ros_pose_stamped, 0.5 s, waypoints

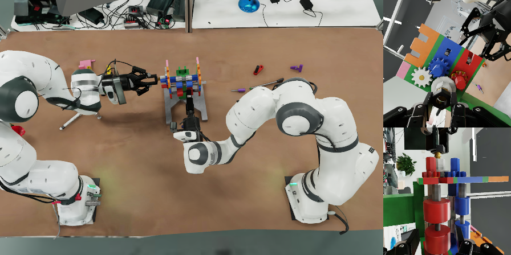R 389 13 233, 96 9 27, -27 -2 96, 56. L 449 166 255, 9 -100 0, -50 -5 -87, 26. Camera -177 3 1172, 39 0 -92, -1 -100 0
right_pose: {position: {x: 0.3887, y: 0.0131, z: 0.2334}, orientation: {x: 0.404, y: 0.446, z: 0.588, w: 0.540}}
right_gripper: {position: 0.0564}
left_pose: {position: {x: 0.4494, y: 0.1659, z: 0.2549}, orientation: {x: 0.213, y: -0.674, z: 0.691, w: 0.151}}
left_gripper: {position: 0.0258}

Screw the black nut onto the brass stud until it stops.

right_pose: {position: {x: 0.3888, y: 0.0133, z: 0.2332}, orientation: {x: 0.404, y: 0.446, z: 0.588, w: 0.540}}
right_gripper: {position: 0.0561}
left_pose: {position: {x: 0.4510, y: 0.1611, z: 0.2539}, orientation: {x: 0.215, y: -0.672, z: 0.692, w: 0.151}}
left_gripper: {position: 0.0000}
